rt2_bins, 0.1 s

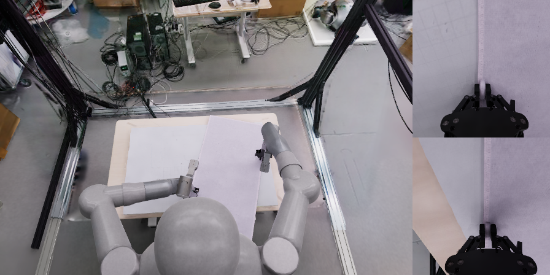R 531 -359 19, -4 1 -100, 28 96 0, 9. L 379 38 16, 25 -7 -97, -28 -96 0, 9. Camera -19 -15 1293, 48 -3 -88, -6 -100 0

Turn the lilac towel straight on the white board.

0 128 131 128 127 128 120 255 139 134 130 129 128 122 255
